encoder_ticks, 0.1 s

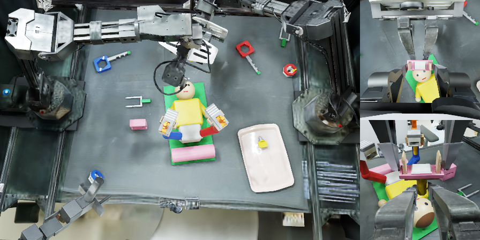R joints -40 39 -16 73 103 -117, 121 -2 183, -93 34 -17, 34 94 0, 11. L joints 6 18 -21 13 86 116, 108 3 217, 24 -8 -97, -35 -94 -1, 46. Camera -292 25 909, 28 0 -96, 5 -100 1
1590,2494,1865,2881,3219,717,11,2118,2251,1805,2199,3029,3366,46

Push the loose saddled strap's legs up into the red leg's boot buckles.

1592,2494,1865,2884,3219,717,0,2118,2251,1806,2198,3028,3361,0
